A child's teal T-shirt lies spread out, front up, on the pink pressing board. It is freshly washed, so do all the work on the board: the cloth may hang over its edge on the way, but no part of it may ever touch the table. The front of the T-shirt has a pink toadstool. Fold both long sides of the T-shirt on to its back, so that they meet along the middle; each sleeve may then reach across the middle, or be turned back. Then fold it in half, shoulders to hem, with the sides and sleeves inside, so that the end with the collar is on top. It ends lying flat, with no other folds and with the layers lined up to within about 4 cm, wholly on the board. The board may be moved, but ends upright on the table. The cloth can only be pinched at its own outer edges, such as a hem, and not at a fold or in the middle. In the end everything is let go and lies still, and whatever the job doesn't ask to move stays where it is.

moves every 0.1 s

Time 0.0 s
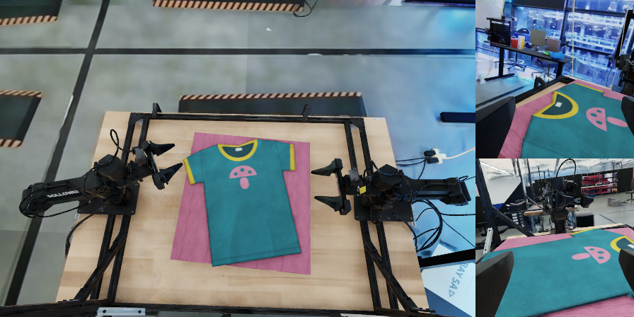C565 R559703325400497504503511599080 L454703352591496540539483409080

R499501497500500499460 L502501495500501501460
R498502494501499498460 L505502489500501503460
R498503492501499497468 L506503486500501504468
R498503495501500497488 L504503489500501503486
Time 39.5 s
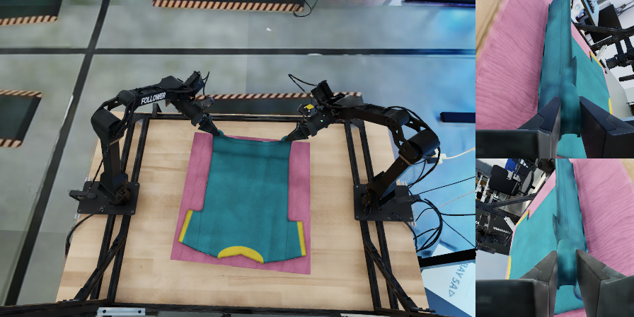C565 R543714370414534463509582556012 L486715376574535443495418443012

R500510505497500501490 L501510505497500500490
R501509505 L500509505
R501508505498500500490 L500508504498500500490
R500507504498500500490 L500507504498500500490
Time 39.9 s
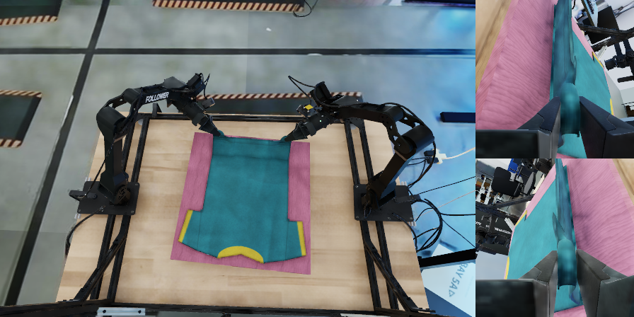C565 R543717372413533462508584554012 L486718378574533442495416445012

R500506503 L501506503
R500505503498500500490 L501505502498500500490
R500504503 L500505502
R500505503499500500490 L500505503
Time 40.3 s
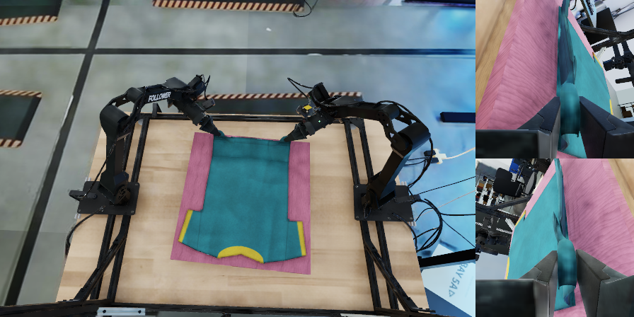C565 R543720372414532461508585552012 L486720379574532442495415447012

R501504503499501501490 L500504502499501500490
R500505503 L501504502
R500505503498500500490 L501504502498500500490
R500505503 L501505503
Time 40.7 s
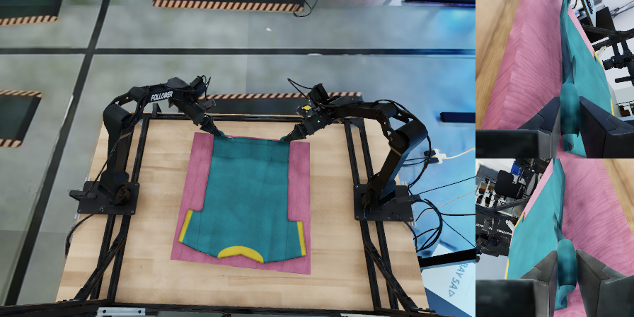C565 R543721373413531461508586550012 L486722379574531441495414449012

R500504502 L500505503
R500504502499500501490 L500505502499500500490
R501504503 L500504502
R501504503498500500490 L500504502498500500490
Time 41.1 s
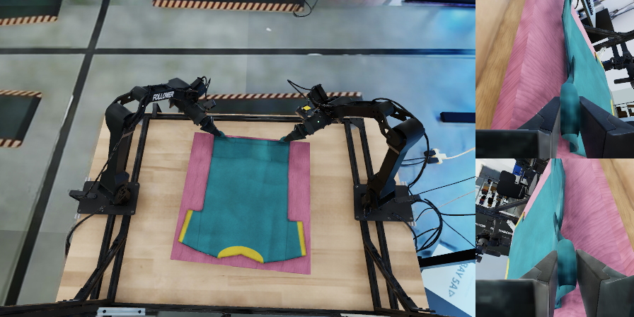C565 R543723374413530461508587549012 L486724380574531440496413450012

R500504503 L500504502
R500503502 L501503502
R500502501 L501502501
hold
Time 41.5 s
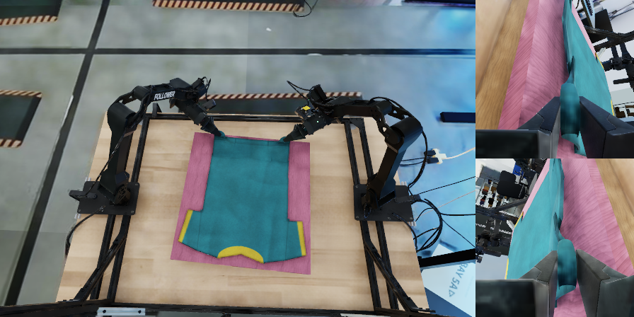C565 R543724375413530460508587548012 L486724381574530440495413451012

hold
hold
hold
R500500500500500500521 L500500500499500500520
R500500500500500500521 L500499500500500500520
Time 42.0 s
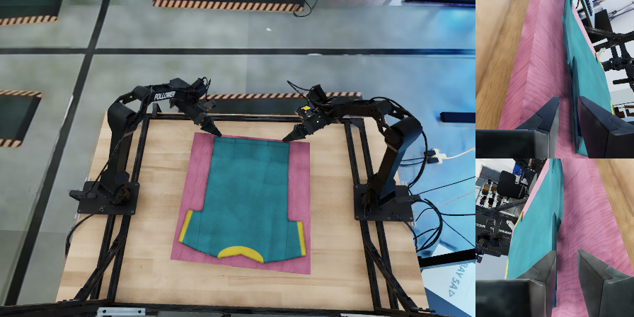C565 R543724375413530460508587548022 L486725381574530440496413451021

R500500500500500500517 L500500500500500500517
hold
hold
hold
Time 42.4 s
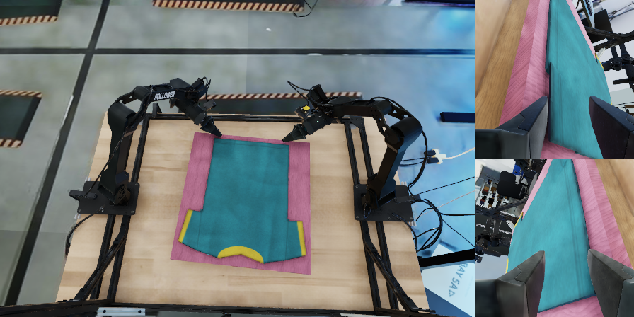C565 R543724375413530460508587548031 L486725381574530440496413451031

hold
R505498503505499500500 L495499504505501500500
R510497506509499499500 L491496507509501499500
R513496507512498499500 L489495509512502499500
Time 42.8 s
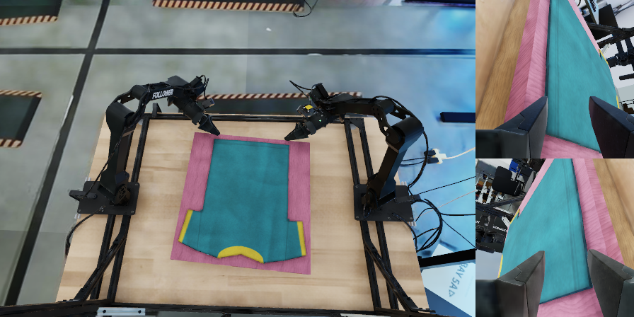C565 R546723376414533462508583555031 L484724383574534441494417445031

R509497505508499499500 L493497506509501499500
R509496502510499499500 L491497503511501499500
R511495500514498498500 L488496501514502499500
R510496500512498498500 L490496502512502499500
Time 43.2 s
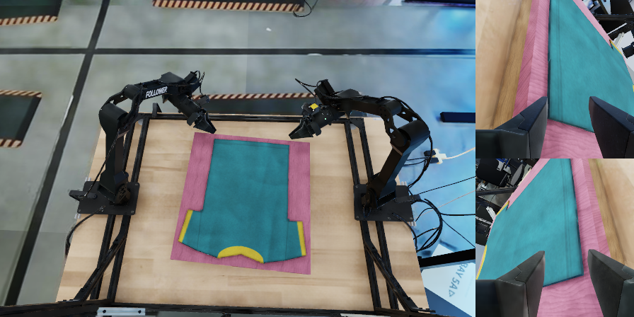C565 R550722377416541465507573568031 L480722384573542445491427432031

R508497496511498498500 L492496497511502499500
R507496492512499498500 L491497493512502499500
R508497490512499498500 L490497492513502499500
R506498488510499499500 L492497490510501499500
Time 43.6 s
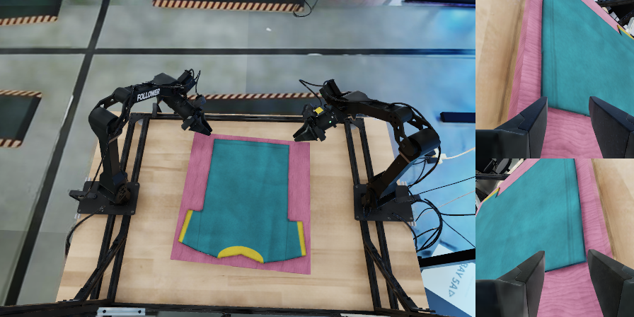C565 R553720374417548471508562578031 L477721381572549450488439422031

R504498487509498499500 L493498488509501499500
R503498485509498499500 L494498488509501499500
R503498488508499499500 L495498490508501500500
R502500488506500499500 L496499490506501500500
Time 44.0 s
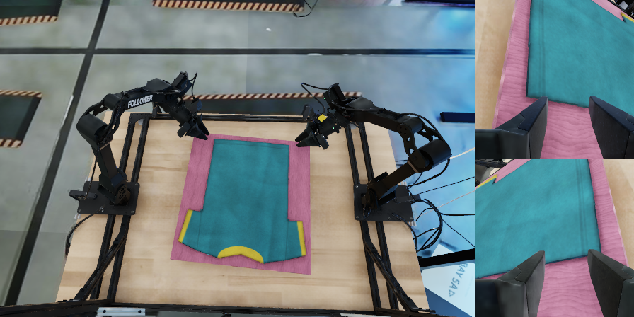C565 R554719369419552475507552585031 L475720377572553455485448416031

R501500487506499499500 L496500487506501500500
R501499486506499499500 L495500486506501499500
R501499488505500499500 L496500489505500499500
R501500488505500499500 L497499489505500499500
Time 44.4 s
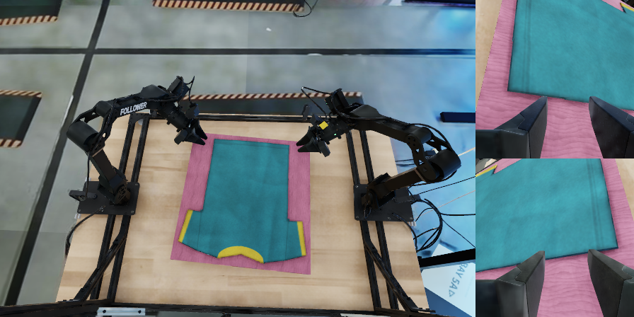C565 R554719364419555478506545589031 L473720372572556458484455412031

R501500486504499499500 L497499487505501500500
R501500485505499499500 L497499486505501500500
R500500487504500500500 L497500489504500500500
R500501487504500500500 L498501489504500500500
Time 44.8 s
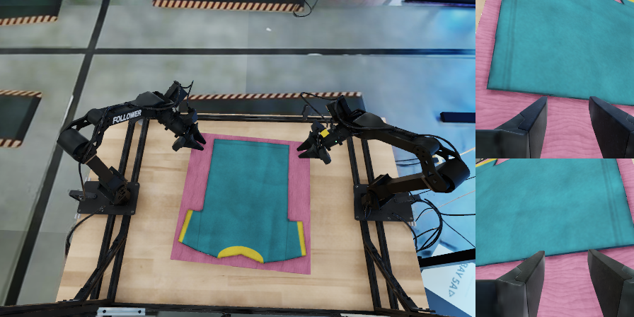C565 R554719358420557481506539592031 L472720367572558461483461410031

R500500487504500499500 L497500487504501500500
R499500485504499499500 L497500486505501499500
R500500488503500500500 L498500488504500499500
R500501488503500500500 L498501489503500500500
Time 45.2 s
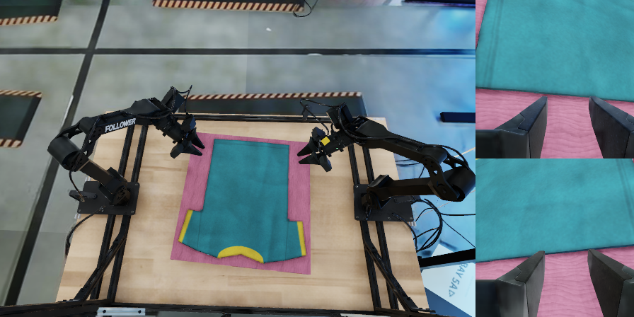C565 R554719353421558483505534594031 L471720362572559464482466408031

R500501487503500499500 L498500487503500500500
R499501485504499499500 L498500486504501500500
R499500488503500500500 L498500488504501500500
R499500488503500500500 L498500489503500500500
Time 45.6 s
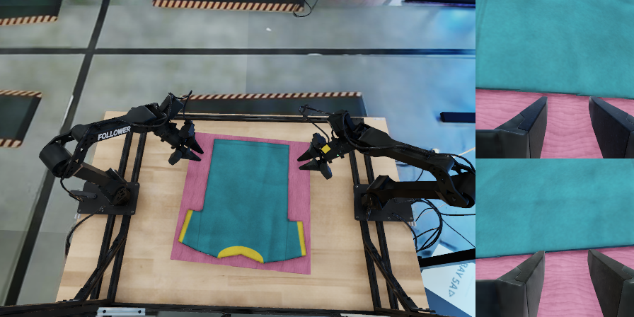C565 R554719348421560485505529595031 L470720357572561466481471406031

R499500487503500500500 L498501487503500500500
R499501485503499499500 L498501487503500499500
R500501488503500499500 L498501489503500500500
R500501488 L498500489503500500500
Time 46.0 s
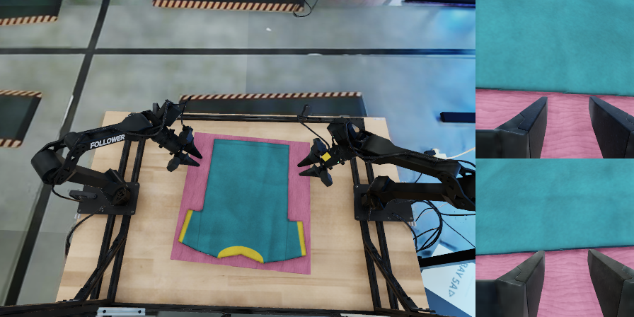C565 R553719343422561487504525597031 L469720352572562469480475405031

R499501486503500500500 L498500487503500500500
R499501485503499500500 L498501486503500500500
R499501488503500499500 L499500489
R500501488 L499500489503501499500
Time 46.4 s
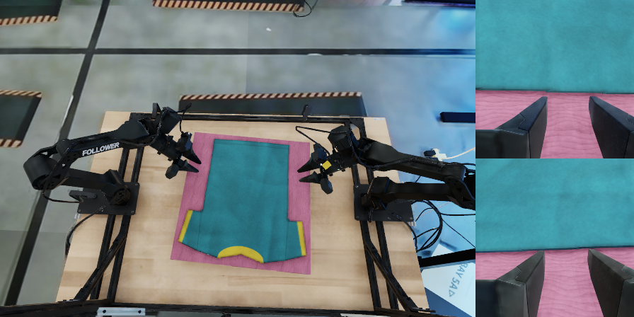C565 R553719337422562489504521598031 L468720347572563471480479404031

R499501487502500500500 L498501487
R499501486503499500500 L498502486503500500500
R499501488 L498501489
R499501488502500499500 L499501489503500500500
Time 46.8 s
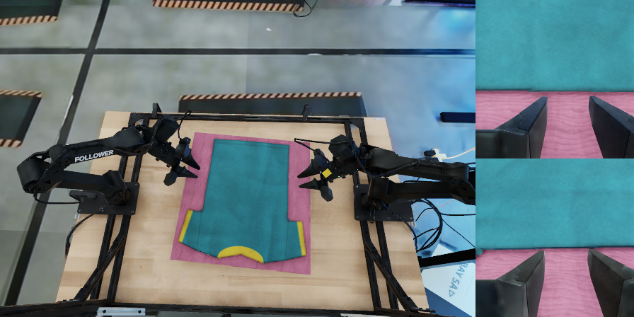C565 R552720332423563491503518598031 L468720342572564473479482404031

R499501487503501500500 L499501487
R498500485503500500500 L498501486503501500500
R499501489 L498500489
R499501488502500500500 L499501489502500500500
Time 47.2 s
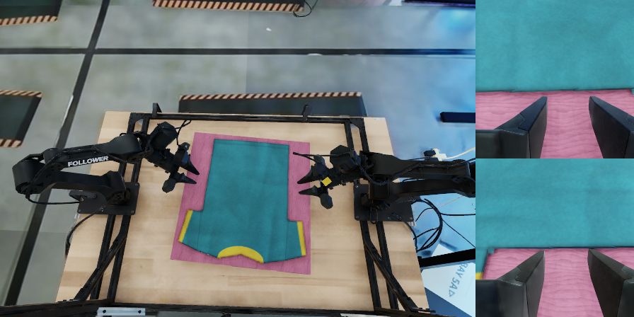C565 R551720327423564493503515599031 L467721337572565474478486403031

R499501487502500500500 L499502487502500500500
R499502486503500499500 L498501486503500499500
R499502489 L498501489
R498501488502500500500 L499501489502500500500
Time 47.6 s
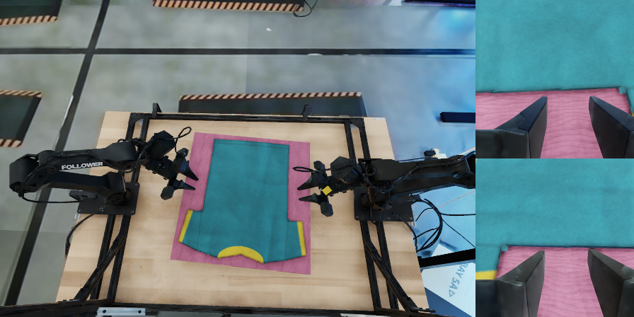C565 R551721322424564495502511599031 L466721332572565476477489403031

R498501487 L499501487
R498501485502499500500 L499501486502500500500
R499501488 L499501489502500500500
R499501488502500500500 L499500489503500500500
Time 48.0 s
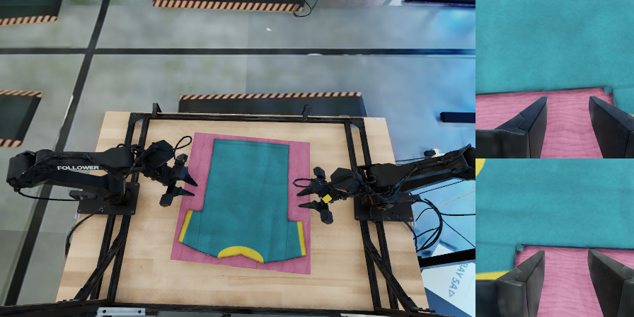C565 R550721316424565496501508600031 L466721326572566477477492403031

R498501487502500500500 L499500488
R498501487502500500500 L499501487502500500500
R499501489502500500500 L499502489
R499501489 L499502490502500499500
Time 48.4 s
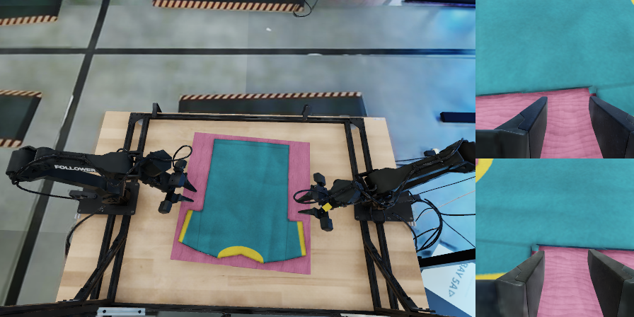C565 R550721312424565497501505600031 L465722322572566479476495403031

R499501490502500499500 L499501491
R499500491 L499500491501500500500
R499500492 L499500493
R499500493501500500500 L500500493502500500500
